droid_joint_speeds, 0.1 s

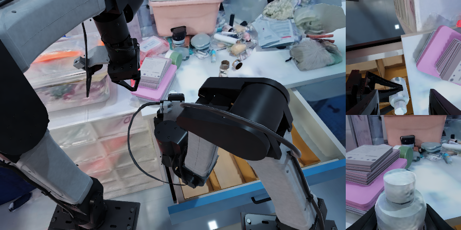R joints 62 125 36 83 57 5, 312 62 74, 99 9 -6, 9 -100 0, 40. L joints -13 92 87 -78 0 -114, 298 164 181, 11 -2 -99, 98 19 10, 48. Camera -89 2 567, 59 9 -80, 10 -99 -5

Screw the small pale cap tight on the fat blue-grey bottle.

[0.23, 0.29, 0.55, -0.09, 0.50, -0.05, 0.70, -0.32, 0.21, 0.11, 0.00, -0.01, 0.00, 0.51]
